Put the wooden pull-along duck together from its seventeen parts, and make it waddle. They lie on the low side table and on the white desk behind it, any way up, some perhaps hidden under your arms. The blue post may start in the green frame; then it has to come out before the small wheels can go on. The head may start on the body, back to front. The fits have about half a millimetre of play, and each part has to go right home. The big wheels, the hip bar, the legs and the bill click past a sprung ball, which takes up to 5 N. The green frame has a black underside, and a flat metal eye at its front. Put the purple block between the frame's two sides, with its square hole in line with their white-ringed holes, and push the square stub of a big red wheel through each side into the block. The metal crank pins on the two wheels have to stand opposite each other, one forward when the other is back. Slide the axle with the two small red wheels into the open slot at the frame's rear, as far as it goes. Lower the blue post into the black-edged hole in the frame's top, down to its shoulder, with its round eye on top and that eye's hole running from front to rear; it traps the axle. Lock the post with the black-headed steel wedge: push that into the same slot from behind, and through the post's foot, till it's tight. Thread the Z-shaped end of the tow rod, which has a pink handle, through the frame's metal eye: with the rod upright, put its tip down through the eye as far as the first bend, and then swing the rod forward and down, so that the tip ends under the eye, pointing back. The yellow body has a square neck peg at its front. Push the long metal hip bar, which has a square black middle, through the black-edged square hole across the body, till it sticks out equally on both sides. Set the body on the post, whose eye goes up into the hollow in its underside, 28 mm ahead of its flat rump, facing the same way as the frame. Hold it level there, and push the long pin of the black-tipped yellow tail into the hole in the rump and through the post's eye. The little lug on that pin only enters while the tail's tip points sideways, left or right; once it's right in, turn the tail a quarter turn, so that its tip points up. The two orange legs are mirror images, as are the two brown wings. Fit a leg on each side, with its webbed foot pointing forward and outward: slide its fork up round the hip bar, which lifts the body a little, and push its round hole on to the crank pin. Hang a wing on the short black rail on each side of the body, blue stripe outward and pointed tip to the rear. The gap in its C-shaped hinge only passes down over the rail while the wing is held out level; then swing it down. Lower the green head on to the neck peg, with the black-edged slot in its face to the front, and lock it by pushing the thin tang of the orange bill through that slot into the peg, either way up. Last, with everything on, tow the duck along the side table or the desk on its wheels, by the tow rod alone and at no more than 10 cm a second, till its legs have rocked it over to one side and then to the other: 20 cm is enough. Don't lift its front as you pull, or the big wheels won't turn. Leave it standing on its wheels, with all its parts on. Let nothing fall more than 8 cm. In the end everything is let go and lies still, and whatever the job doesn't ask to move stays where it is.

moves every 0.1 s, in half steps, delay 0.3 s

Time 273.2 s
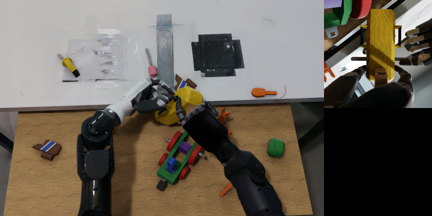C565 R521706346485535593419442509056e572700245 L509700349599490505496512599001e467699263

L498502502500500500530
L498502500500500500530
L502500498500502500519
R494504498 L513498493500504498505
R494504498 L512498493
R494504498 L510498495
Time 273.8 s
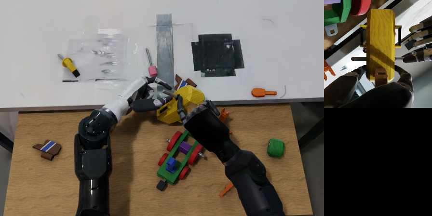C565 R522706346486534593419442509056e572700245 L507701351599491508493512599023e466699263

R496504498 L510498495
R498502498 L502502494
L496506494
L492508497
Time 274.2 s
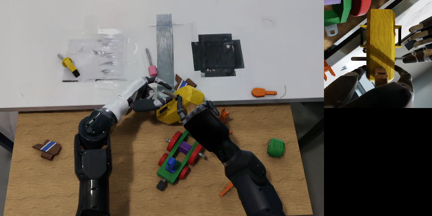C565 R522706346486534593419442509056e572700245 L507701351599491507494512599024e466699263

L488510499
L484510499
L486508499500500500473
L490506499500500500473
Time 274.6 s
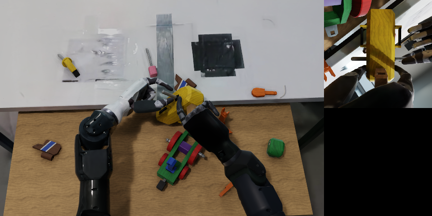C565 R522706346485534593419442509056e572700245 L508701350599490506495512599024e466699263

L494502500500500500492
R502500502
hold
hold
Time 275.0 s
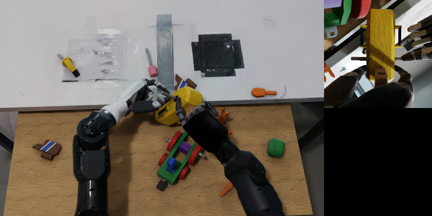C565 R521706345485534593419442508056e572700245 L506702350599491506495512599008e465699263

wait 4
L504504500
L510506497
L512508499
L512508499
L508506499
L506504498
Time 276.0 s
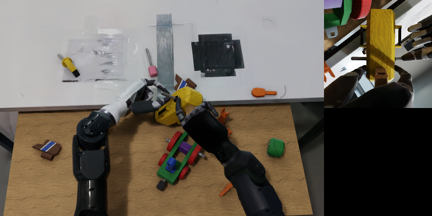C565 R521706345485535593419442508056e572700245 L506702350599491506495512599008e465699263

L506504498
L506504498
L504504498
L502504498
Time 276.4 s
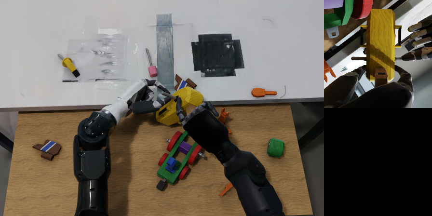C565 R521707345485535593419442509056e572700245 L507702350599490506495512599008e465699263

L502504498
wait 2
L504504500
L506504500
L508506497
L508506497
L508506497
